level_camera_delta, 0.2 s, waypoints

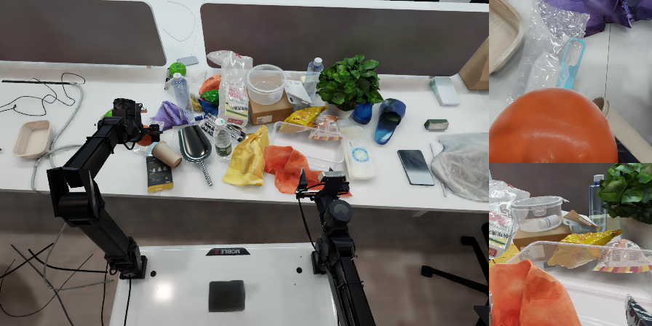R 235 757 437, -9 3 100, 99 10 9, 88. L -358 791 603, -4 85 53, 100 0 8, 73. Camera 925, 0 85 53, 100 -1 0

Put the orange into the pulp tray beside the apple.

R500500500 L478495521504498501459
